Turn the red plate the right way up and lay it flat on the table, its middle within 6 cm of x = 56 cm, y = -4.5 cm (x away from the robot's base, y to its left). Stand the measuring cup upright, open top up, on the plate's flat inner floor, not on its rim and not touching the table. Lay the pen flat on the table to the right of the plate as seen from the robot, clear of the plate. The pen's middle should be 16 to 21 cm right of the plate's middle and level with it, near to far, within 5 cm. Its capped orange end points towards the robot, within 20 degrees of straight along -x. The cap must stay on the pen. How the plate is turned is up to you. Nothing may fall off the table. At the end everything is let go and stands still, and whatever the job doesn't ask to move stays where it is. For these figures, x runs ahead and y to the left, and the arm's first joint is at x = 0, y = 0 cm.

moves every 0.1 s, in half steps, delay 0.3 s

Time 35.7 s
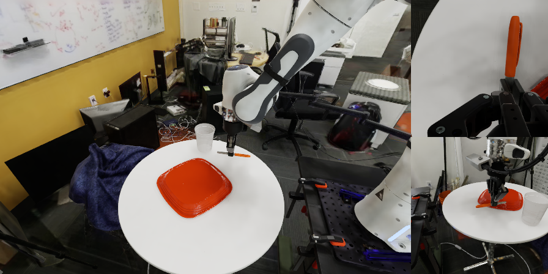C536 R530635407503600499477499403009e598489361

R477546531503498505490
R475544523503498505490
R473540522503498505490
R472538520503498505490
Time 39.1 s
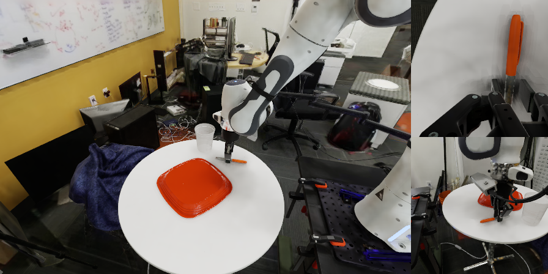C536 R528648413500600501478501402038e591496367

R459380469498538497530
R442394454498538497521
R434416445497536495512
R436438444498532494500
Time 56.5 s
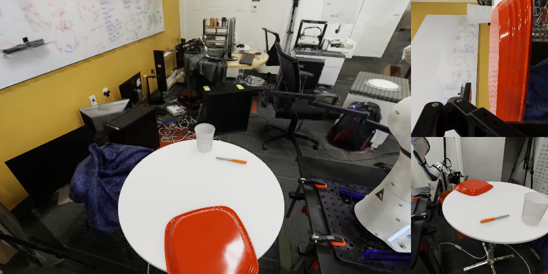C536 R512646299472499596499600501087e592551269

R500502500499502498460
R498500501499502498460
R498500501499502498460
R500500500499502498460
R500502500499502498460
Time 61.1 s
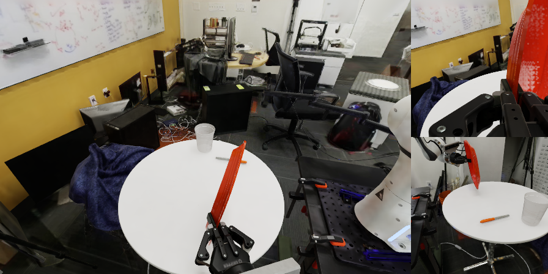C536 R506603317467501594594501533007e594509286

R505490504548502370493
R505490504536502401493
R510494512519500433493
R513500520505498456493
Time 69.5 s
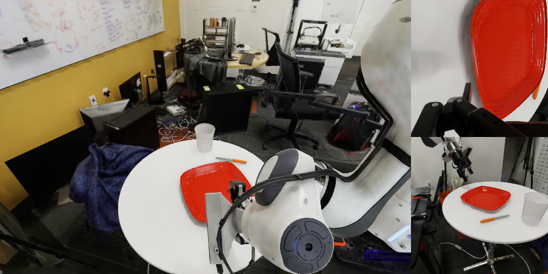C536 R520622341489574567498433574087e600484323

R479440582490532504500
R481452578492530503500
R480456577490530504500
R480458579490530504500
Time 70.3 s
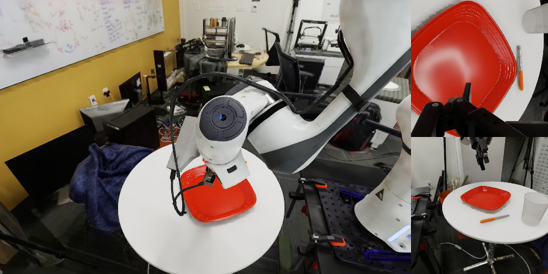C536 R510607366503582558532445577087e603481332

R484486557494520499500
R482490561493522500500
R480494562491524501500
R477494572489526502500
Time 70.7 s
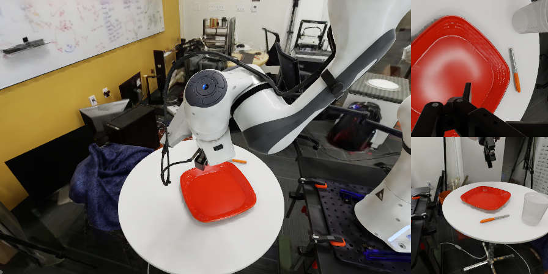C536 R506603377507585553545450574087e602482336

R473496584489528502500
R473498588488530503500
R472502582488530503500
R473506581487530501500
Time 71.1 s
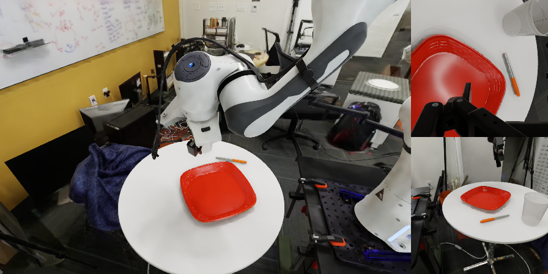C536 R504602386510587548556455570087e599484338

R472510579485530502500
R476512570487528501500
R475516573487530501500
R476518574485532502500
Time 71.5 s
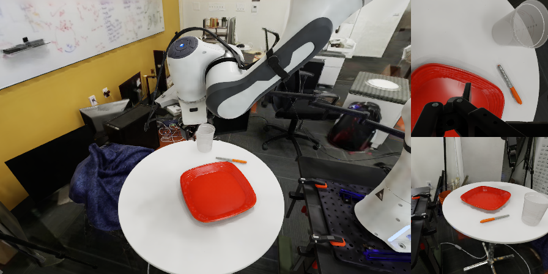C536 R500602400512591540569464562087e594487343

R479518561486528500500
R480524562482530502500
R479530563481534503500
R483526544484526501500
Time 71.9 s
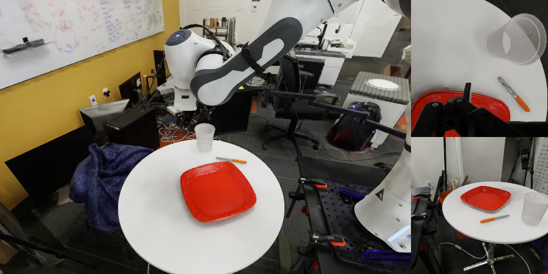C536 R496604413513594531581471551087e588492349

R483534544482530502500
R483538540481532503500
R485532524482526502500
R487536520483528504500
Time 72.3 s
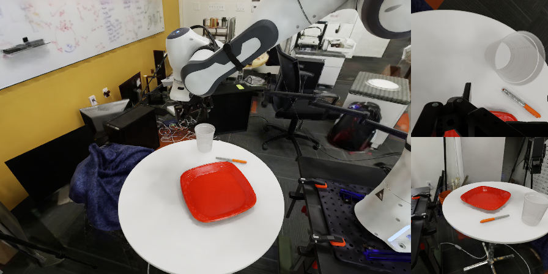C536 R495607424513597522590479538087e583498355

R489538512483528504500
R492538505483528504500
R494530499486520500500
R496526493486518500500
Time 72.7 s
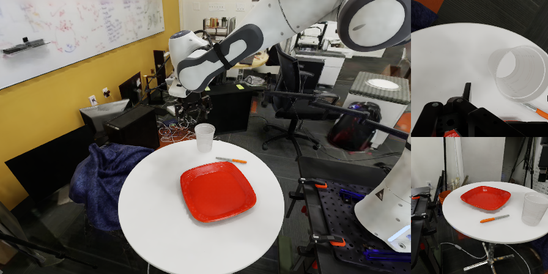C536 R493612431511598514595485527087e580504361

R496524486487516499500
R496522483487516499500
R499522484487514499500
R499518484489510498500
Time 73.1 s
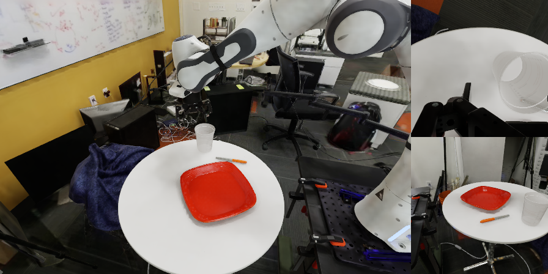C536 R493617434509599508598489517087e579508364

R501518483492508498500
R501518483492506498500
R500516481493504497500
R498512482493502497500
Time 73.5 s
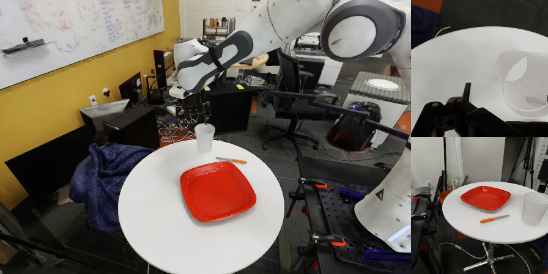C536 R492619434508600504599491511087e578510366

R498508482493502497500
R496506483494502499500
R496504483494502499500
R498504485
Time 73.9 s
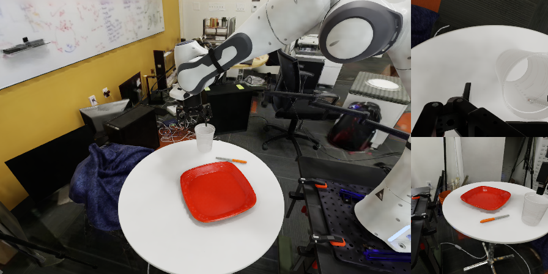C536 R493621434509600503599491510087e578511366

R498504485
R498504485
R496502483
R498502485
R501502490
R502500492
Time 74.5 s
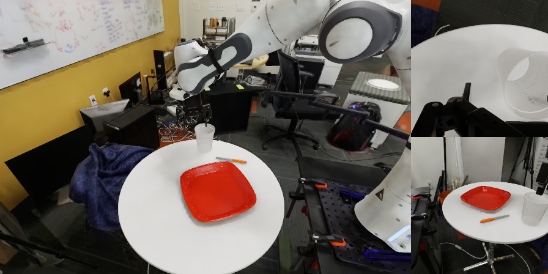C536 R492622433508600502599492509087e578511367

R503500493
R503500493
R503500493
R503500493
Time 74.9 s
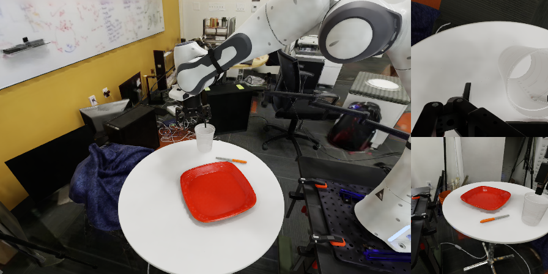C536 R492622432508600502599492509087e578511367

R503500493
R502500496
R502498496
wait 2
R499510503499500498460
R499522506499500498460
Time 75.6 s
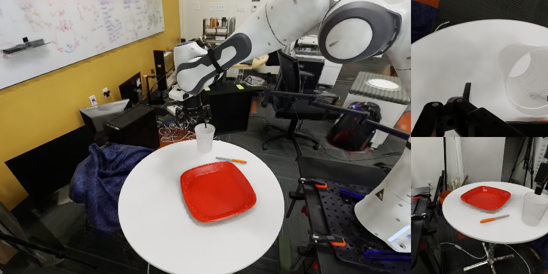C536 R492622432509600501599491509087e577511367

R498530508500500500460
R496534509500500500460
R494528509500500500460
R492520510501500502460
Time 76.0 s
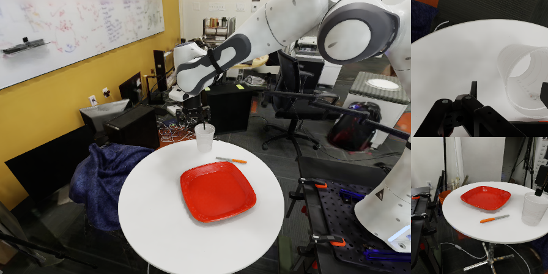C536 R493623432509600500599491509069e577512367

R491512508501498502460
R490506506502498503465
R492504505502498503475
R493504504502498503485
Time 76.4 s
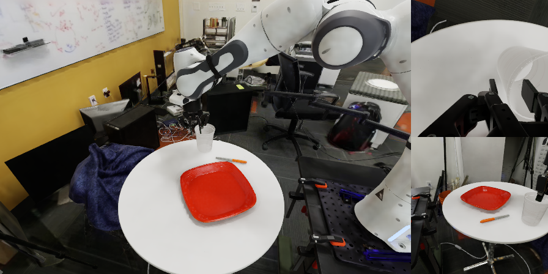C536 R493627433511599500599490509030e576514368

R493492504502498503493
R495482503502498503494
R496458500501498502494
R498434497
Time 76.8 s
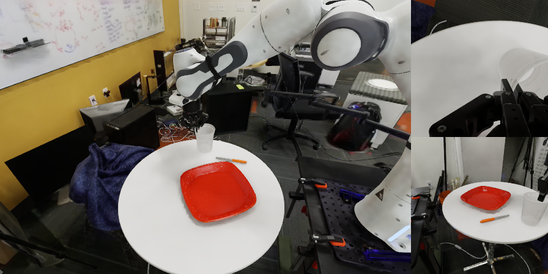C536 R493628433510599500599490509006e576515369

R505420492
R508412490
R512432490
R513456491
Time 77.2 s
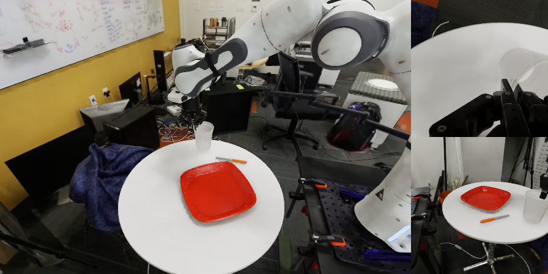C536 R491624433509600500599491509006e576514368

R513478491
R515492493
R515494493
R516494495
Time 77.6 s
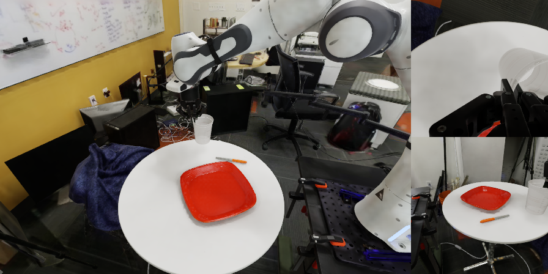C536 R490615433508600499599492509006e578511368

R514494496
R512492497
R512492497
R512490497
R512490497
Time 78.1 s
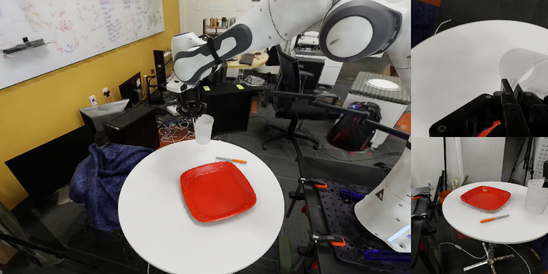C536 R491615433509600499599491509006e578510367

R511490498
R511490498
R511492498
R511492498
R511492498
R511492498
R515488471
R518486446
R520484421
R521482406
R521484403505500504494
R522484405505500504494
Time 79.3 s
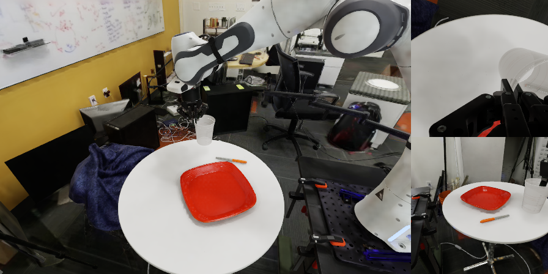C536 R492614429510599499599490510006e579508366

R526484407505502504494
R526484410505502504494
R527484412506502506494
R524484411506502506494
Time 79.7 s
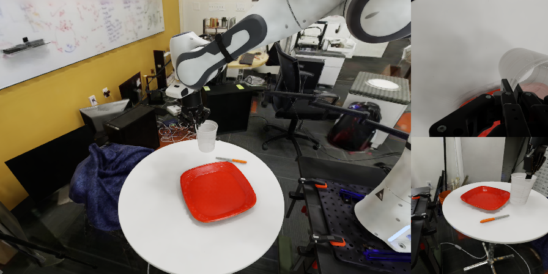C536 R495612414512599498599489510006e583500359

R524484411504500507494
R521488411504500507494
R521492413504502507494
R519494414504502507494
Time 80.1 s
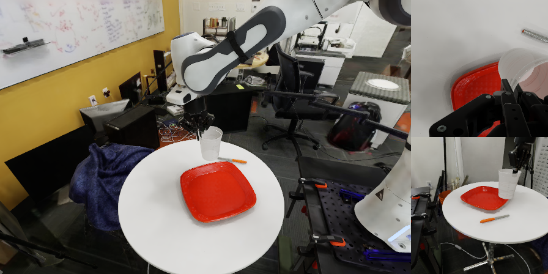C536 R499610397512599499599488510006e589493353

R517504415504502507494
R516512417504502507494
R513516423504502507494
R508532438504502507494
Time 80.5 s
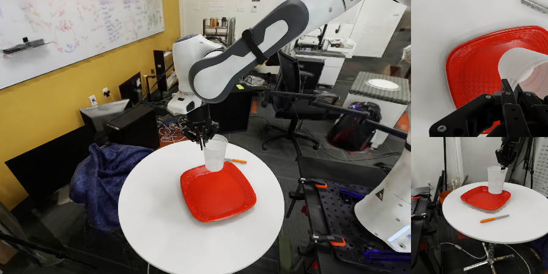C536 R502610384512599499599488510006e593489349

R503540456504502507494
R498538478504502507494
R494538494504502507494
R487538506504502507494
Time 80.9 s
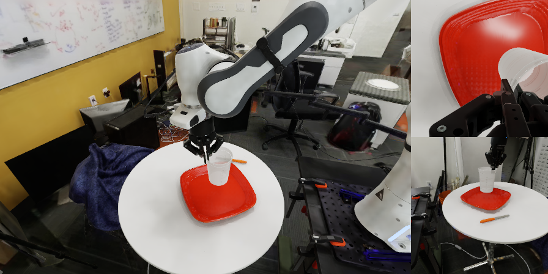C536 R505613371513599499599488510006e596486345

R482534509504502507494
R479534511504502507494
R476534511504500507494
R476532511504500507494
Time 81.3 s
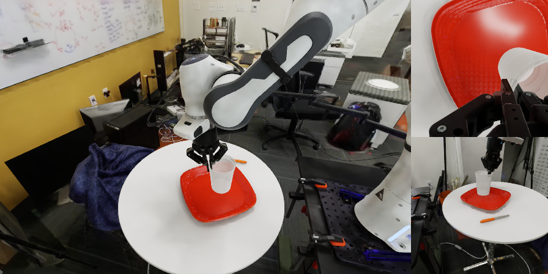C536 R507618368512599499599488510006e595486344

R476532511504500507494
R478526510503502505494
R479526511503502505494
R477526512503502505494
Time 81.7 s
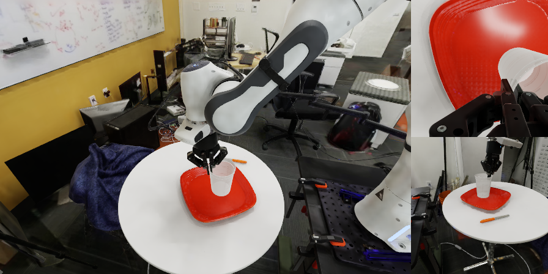C536 R507622368512599499599488510006e594488345

R476524511504502507494
R476520511504502507494
R476514511504502507494
R476510511503502505494
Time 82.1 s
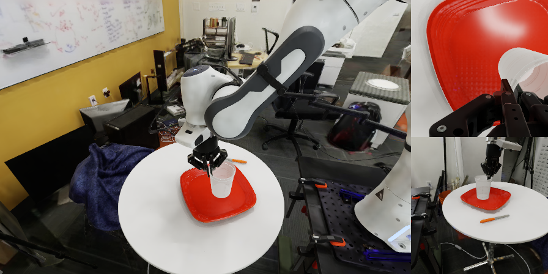C536 R507624368512599499599488510006e592488345

R476508511503502505494
R480508510
R480508510
R482508509
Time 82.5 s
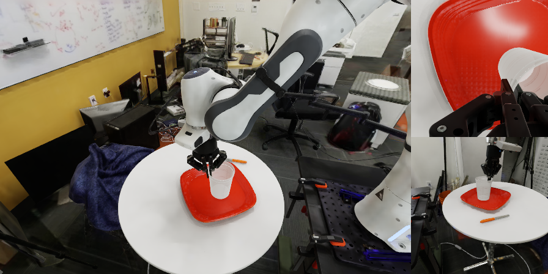C536 R507625368511599500599489510006e592489345

R482508509
R482506509
R482506509
R482506509
R482506509
R482506509
R484506508
R487504509
R490502506
R496500505
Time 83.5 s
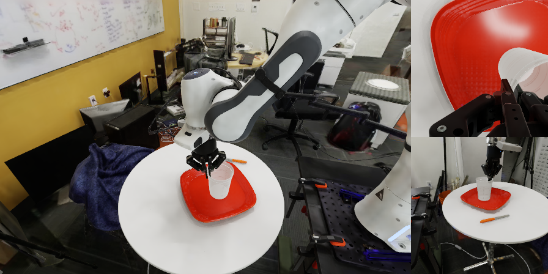C536 R505626368510599500599490509006e591489345

R498500504
hold
hold
R499498503500500500540
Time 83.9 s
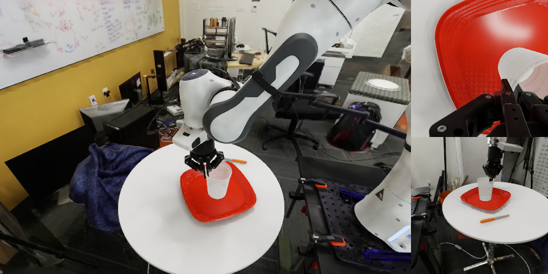C536 R504626369510600500599490509006e590490345

R499498503500500500540
R501486502500498500540
R501476502500498500540
R503450501500498500540
R504426500500500500540
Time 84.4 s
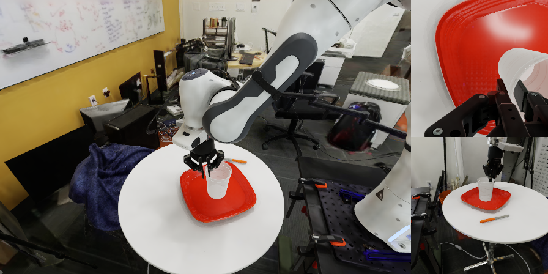C536 R504626369510600501599490509021e590490345

R512402497499500498540
R518386495498500497534
R523388495498500497524
R525400494500500496515
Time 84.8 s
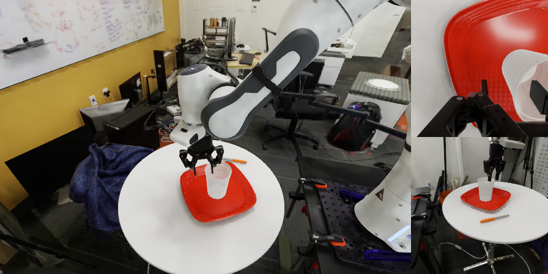C536 R502622370508600501599492509058e592489345

R526432496498500494506
R526460496498500494500
R525480494498500494500
R523488495
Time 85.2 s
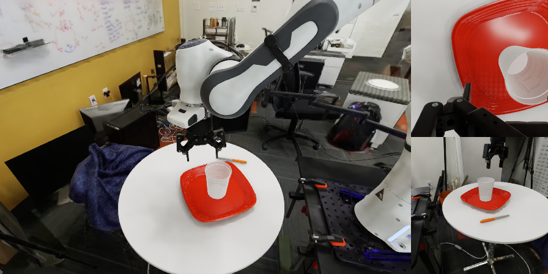C536 R501607370507600502599493509087e598485344

R523488495
R522488493
R522488493
R522488493
R522488493
R522488493
R518488495
R512488497
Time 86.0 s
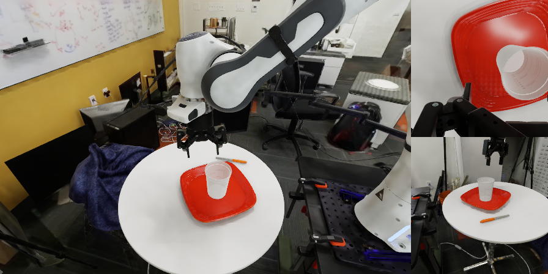C536 R502606370507600502599492509087e599484344

R508492497
R506496498
R506498498
R506498498
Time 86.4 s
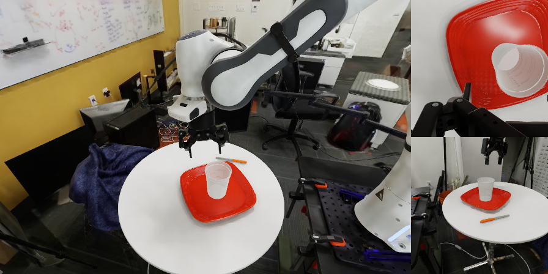C536 R503605369509600501599491509087e600483344

R506498498
R505498497
R503500498
hold
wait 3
